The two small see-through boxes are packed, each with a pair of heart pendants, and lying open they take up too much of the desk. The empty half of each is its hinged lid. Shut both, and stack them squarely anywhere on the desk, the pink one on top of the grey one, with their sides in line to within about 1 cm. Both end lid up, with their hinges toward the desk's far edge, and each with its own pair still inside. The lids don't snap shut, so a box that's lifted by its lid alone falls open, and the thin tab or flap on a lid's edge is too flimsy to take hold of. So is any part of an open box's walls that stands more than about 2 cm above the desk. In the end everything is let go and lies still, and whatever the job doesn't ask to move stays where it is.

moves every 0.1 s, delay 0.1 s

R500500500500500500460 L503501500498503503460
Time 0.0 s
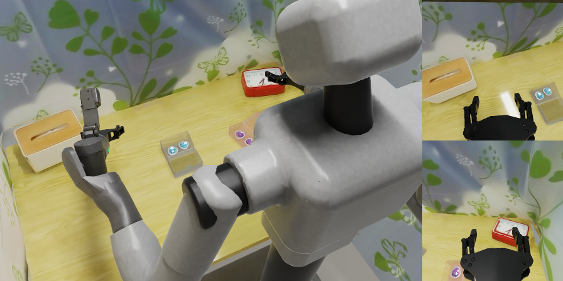C553 R549708479445528579582502557073e624697356 L427712421484559579598500519073e475697305

R500500500500500500460 L505501501496506507460
R500500500500500500460 L510502502494509511466
R500500500500500500460 L514503502493511513485
R500500500500500500470e508498504 L516505502492513514494
R500500500500500500486e509498505 L516505502492513514500
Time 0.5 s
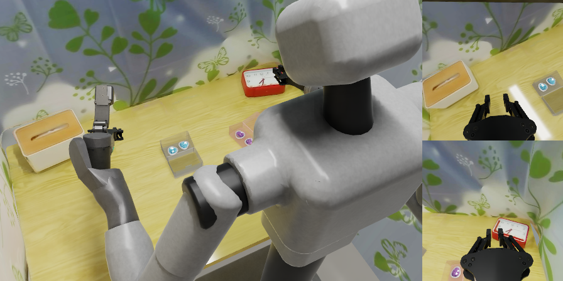C553 R550708480445528579583503556000e624697356 L431713422484564575598519504027e469693302

L517506502492513513500
L518506502492514513500
L518506503492514513500
L519506503492514513500
L520506504492514512500
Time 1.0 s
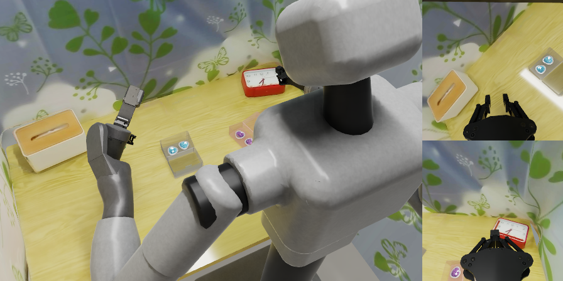C553 R549708479445528579582502557000e626697357 L439717423485571569589540477027e458684301

L520506504492514512500
L520507503493515512500
L520508503493515512500
Re506499503 L520508503492515511500
Re506499503 L521508504492515511500
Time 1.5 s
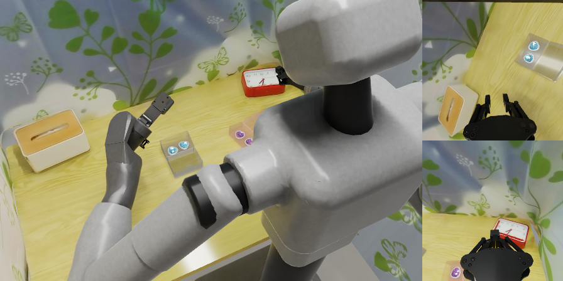C553 R549708479445528579582502557000e626697358 L448720424486577563572551453027e449677305

L520507504493515511500
L521509504493516510500
R497502499498497497500 L520509504493516510500
R494503497497495493500 L519509503493515510500
R488503497497491490500 L519509503493515510500
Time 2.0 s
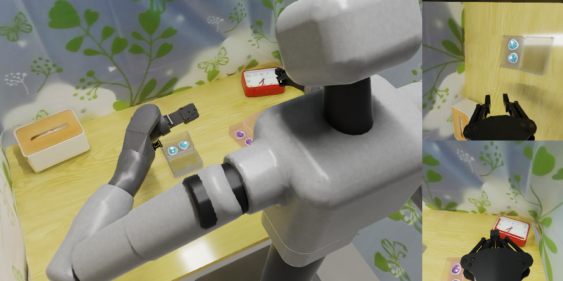C553 R549709479444532577581501559000e629697360 L458725426488582556546555430027e443673313

R484505495496488489500 L520510504493516509500
R484507496496487489500 L520511504493517509500
R483509496496486489500 L519510504493516509500
R482512496496485489500 L519510503493516508500
R481514496496485490500 L519510504493517508500
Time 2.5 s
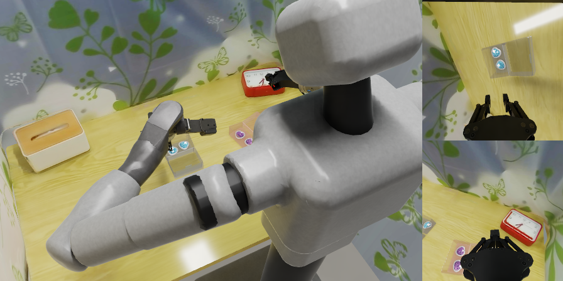C553 R540715475436551557563492578000e634695377 L469730427489587548511549413027e441671324

R481516495496485491500 L517511504493516508500
R481517495497484491500 L518510504493516508500e497493525
R482518496497483492500 L517510503493517507500e496490525
R482519496497483494500 L515509503493518507500
R482520496497483495500 L514510503493517507500
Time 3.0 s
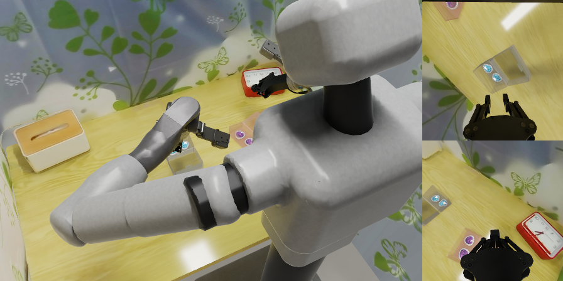C553 R530723471430562535538492592000e636691394 L477735428490591541481538410027e440669334

R482521496497483495500 L514510504493517507500
R482519497498483496500 L513510503493517506500e500489524
R483519497498483498500 L512509503494517506500e499486524
R484519497498483499500 L509508504494518506500
R484518498498483500500 L510508503494518506500
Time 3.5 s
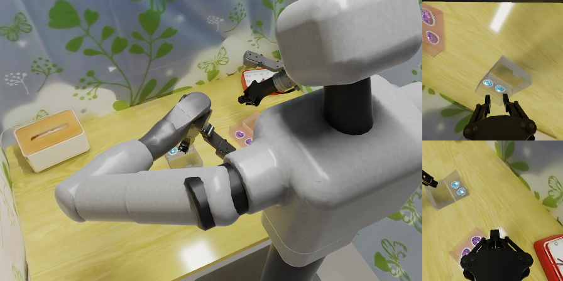C553 R521733467426567508506495600000e630686409 L484740429491594532450524417027e441666345

R484516498497483501500 L509508502494517505500
R487514499497485502500 L508507502494516504500e501485521
R492509501499491501500 L504505502496510503500e499483518
R494507501499492502500 L500503503497509504500
R493506499499490503500 L503504501496511503500
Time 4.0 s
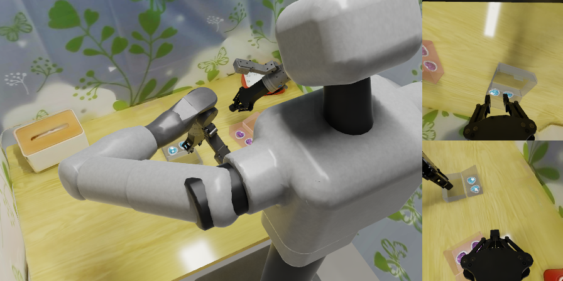C553 R514740464426565485480499598000e620684418 L488744430492596526429512431027e442661353

R493506500499491503500 L503504501496510502500
R495504501499494502500 L502503501497507502500e500486512
R496504501499494502500 L502504501497508502500e500483514
R496503501499492503500 L500503503497512503500
R495503501498492503500 L500504502496512502500
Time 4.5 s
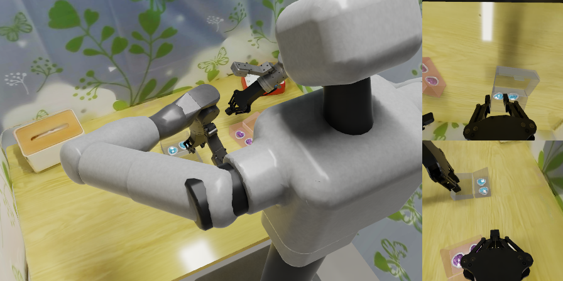C553 R511743462426560471463500593000e611682423 L490746430493598520416505446027e443656359

R497501503499497502500e490490511 L500504501496512502500
R499500504e500492507 L500504501495514502500e504486514
R504502503 L500502501497508502500e503488511
R501500503 L497500502
R501499503
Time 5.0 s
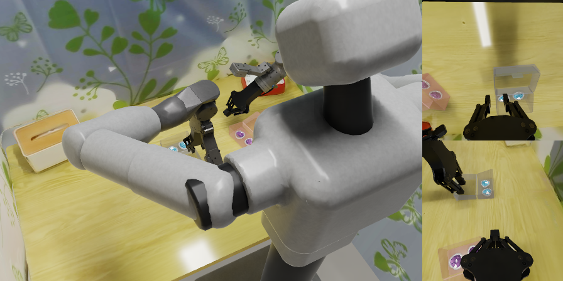C553 R510744462426559467460500592000e607679425 L490747431493598516408500460027e444652363

R501499503
R501500502
hold
hold
L500509502
L501516503
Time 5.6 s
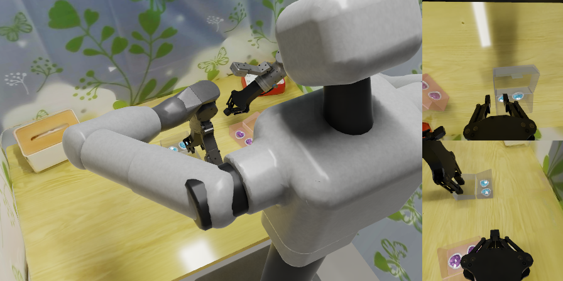C553 R510744463426559468460500592000e607679426 L490748431493598516409500460027e445653364

L502518501
L501515500500499500500
L501511500
L501509500e503497505
L500508501e503496506
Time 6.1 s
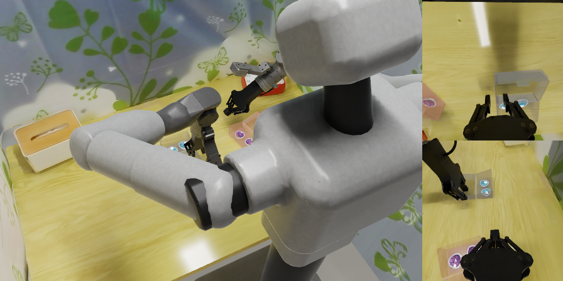C553 R510744463426559468460500592000e608679426 L490755432493598516409500459027e447655365

L498507501
L499507501
L500507501
L500506500
L500504500500500499474
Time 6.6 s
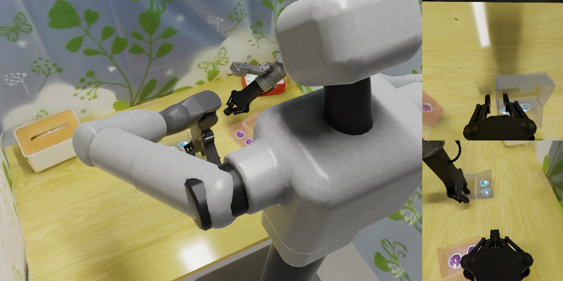C553 R510744463426559468460500592000e608679426 L490758433492598516409500459027e448655367

L501502499500500499474
L500501499499500500486
hold
hold
hold
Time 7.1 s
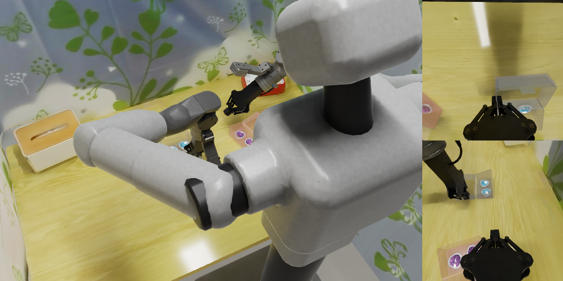C553 R510744463426559468460500592000e608679426 L490759433493598516409500459002e449656368

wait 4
L501500502499495499499
L503499504497490498499
L505499507496486497499
L506499510495483496499
L506499511495481496499
Re502494505 L505498511495481496499
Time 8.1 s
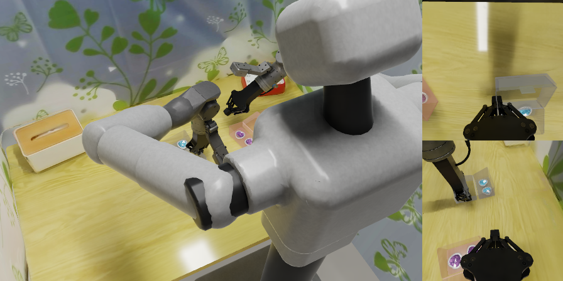C553 R510744463426559468460500592000e608679426 L491758436494600507423500436002e453657371

Re502494506 L505498511495481495499e511497513
R502501500 L503498512496481495499e510495512
L500498512497482495499
L500498511497482495499
L500498510497481494499
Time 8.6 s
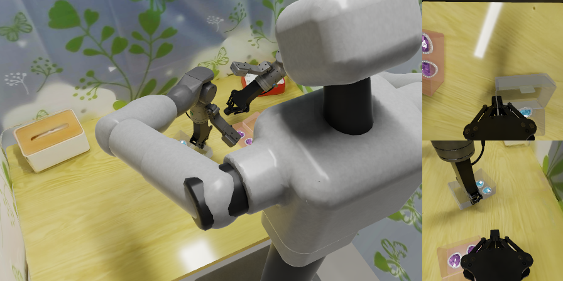C553 R510743463426559468460500592000e608678427 L492757441503600498448500414002e458658376

L502498510497481494499
L500498510498481494499e504496505
Re501494505 L501498509498481493499e502495504
Re501494505 L495497510499482495499
R502502501 L496498509499481494499
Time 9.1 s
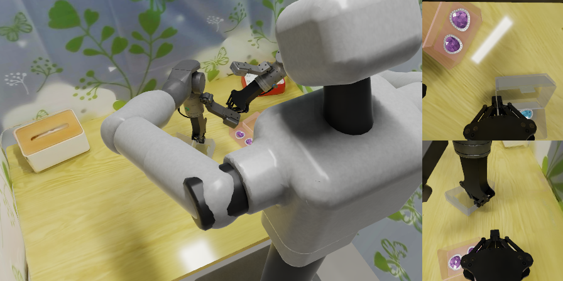C553 R510743463426559468461500592000e609677427 L492756445514599497480500402002e459659377

L499498508500481493499
L496499507500481493499
L496498506500481493499
L495499506501480493499
L496499505502481493499
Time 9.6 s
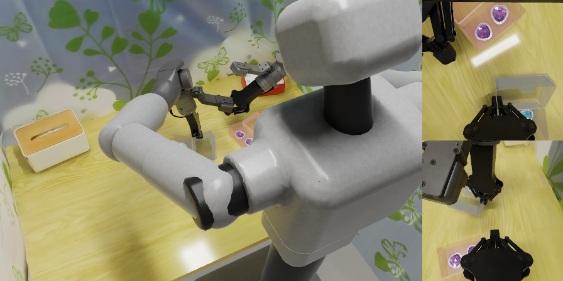C553 R510744463426559468460500592000e609676428 L492755449525597503511500401002e458661374

L497498504501481493499e489503488
Re501495504 L497498504502481493499e489504486
Re501494505 L495498503503482494499
R502501500 L496498500503482493499
L497498501503482493499
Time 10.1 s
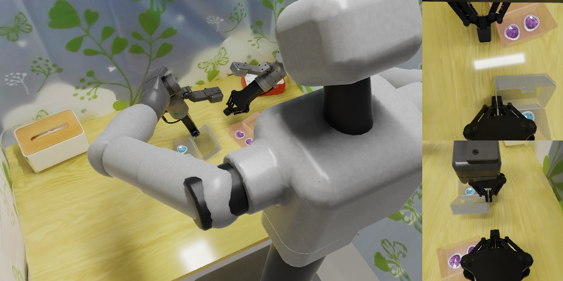C553 R510744463426559468460500592000e609675429 L489755451533592518547501412002e452665366

L496498500504481494499
L497498500504481494499
L497498498504482494499
L497498498505482494499
L497498496505481495499
